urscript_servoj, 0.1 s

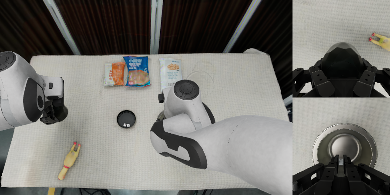R joints 12 20 10 -135 -6 154 -37, 468 -49 52, -1 1 -100, 33 -94 -1, 10. L joints -27 4 44 -142 -5 144 51, 449 395 138, -1 0 -100, -97 -26 1, 67. Camera 216 33 883, 40 3 -92, 11 -99 1
servoj([0.2042, 0.3529, 0.1757, -2.3536, -0.1012, 2.6889, -0.6506]) # right
rq_move(226) # right
servoj([-0.4678, 0.0663, 0.7731, -2.4811, -0.0788, 2.5219, 0.8928]) # left
rq_move(53) # left

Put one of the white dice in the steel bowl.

servoj([0.2309, 0.3998, 0.1457, -2.3410, -0.1390, 2.7318, -0.6099]) # right
rq_move(255) # right
rq_move(96) # left
